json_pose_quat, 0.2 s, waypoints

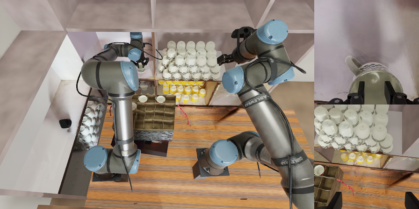R 378 -357 419, 48 1 -88, 3 -100 1, 88. L 718 115 66, 7 0 -100, 0 -100 0, 32. Camera -199 0 1020, 51 0 -86, -4 -100 -2
{"right": {"position": [0.378, -0.357, 0.419], "rotation": [0.001, -0.969, -0.017, -0.245], "gripper": 0.088}, "left": {"position": [0.718, 0.115, 0.066], "rotation": [0.000, -0.999, -0.002, -0.037], "gripper": 0.032}}

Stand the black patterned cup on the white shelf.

{"left": {"position": [0.719, 0.115, 0.056], "rotation": [0.001, -0.999, -0.002, -0.038], "gripper": 0.014}}
